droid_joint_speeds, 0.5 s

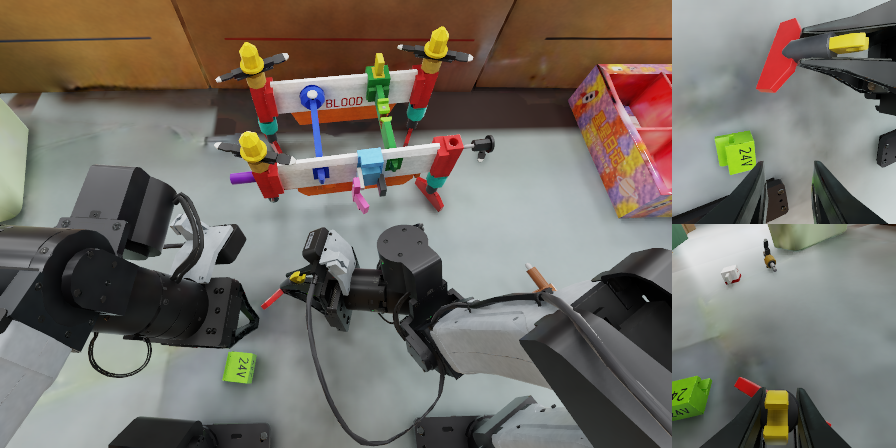R joints 30 96 15 56 -46 -5, 215 66 73, 18 94 -29, 94 -25 -21, 19. L joints -5 61 49 -74 21 0, 154 124 132, 3 -37 -93, -11 -93 36, 30. Camera 80 6 553, 43 -1 -90, -3 -100 0

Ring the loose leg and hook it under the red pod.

[0.00, -0.01, 0.01, -0.02, 0.00, -0.01, 1.00, -0.33, -0.40, -0.30, 0.25, -0.32, 0.21, 0.70]
